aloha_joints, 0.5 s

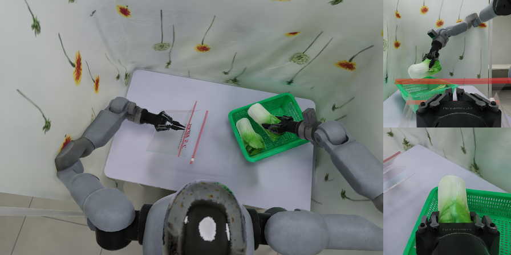R joints 38 3 -98 108 74 -26 -25, 437 -295 185, 42 54 -73, 62 -76 -20, 55. L joints 25 -43 42 -63 -69 -29 85, 391 70 183, -25 -97 2, -97 25 0, 9. Camera 19 24 1280, 32 1 -95, 4 -100 1
[0.442, -0.753, 0.733, -1.103, -1.197, -0.511, 1.488, 0.09, 0.656, 0.044, -1.712, 1.878, 1.296, -0.454, -0.441, 0.54]

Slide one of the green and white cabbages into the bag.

[0.442, -0.753, 0.733, -1.103, -1.197, -0.511, 1.488, 0.00, 0.689, 0.165, -1.688, 1.972, 1.204, -0.536, -0.450, 0.14]
